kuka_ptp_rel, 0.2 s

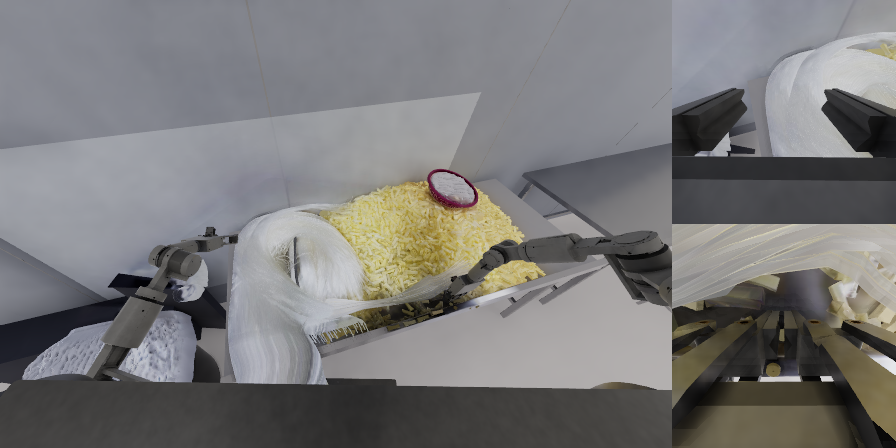R joints 139 -51 -16 52 -83 29 13, 550 -489 24, 6 2 -100, 28 -96 0, 5. L joints 77 95 -96 -91 10 56 -17, 698 467 258, 74 -1 -68, 0 -100 1, 74. Torso joints 177. Base. Camera 109 3 990, 67 1 -74, 1 -100 0

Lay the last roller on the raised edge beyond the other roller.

R: PTP_REL {A1 -0.29, A2 -0.40, A3 0.11, A4 -0.70, A5 0.42, A6 -0.09, A7 -0.50}
R: GRIP(7.4)
